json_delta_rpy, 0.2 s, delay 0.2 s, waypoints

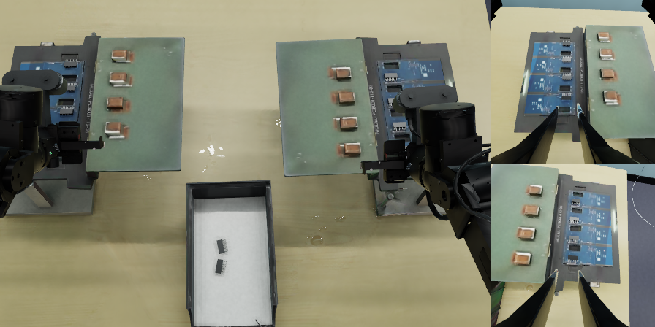R 368 -266 163, 58 2 -82, 3 -100 0, 29. L 405 258 164, 60 1 -80, 0 -100 -1, 30. Camera 2 -23 958, 41 0 -91, -2 -100 -1

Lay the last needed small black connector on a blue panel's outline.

{"right": {"position": {"x": 4.4, "y": -0.2, "z": 1.5}, "rotation": {"roll": -0.1, "pitch": -1.3, "yaw": -0.4}}, "left": {"position": {"x": 0.1, "y": 0.0, "z": -0.6}, "rotation": {"roll": 0.0, "pitch": 0.2, "yaw": 0.2}}}
